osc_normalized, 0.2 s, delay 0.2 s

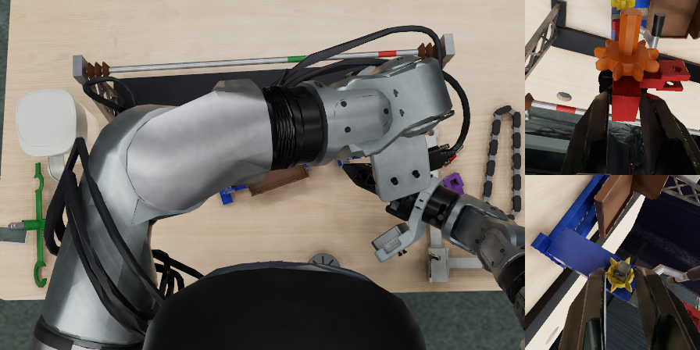R 258 -96 79, 47 81 -36, -17 48 86, 18. L 295 -74 233, 26 8 -96, -33 94 -1, 20. Camera 109 20 821, 18 0 -98, 2 -100 0

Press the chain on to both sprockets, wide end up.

[-0.033, -0.011, 0.001, 0.000, 0.000, 0.000, 0.57, 0.000, 0.000, 0.000, 0.000, 0.000, 0.000, 1.00]
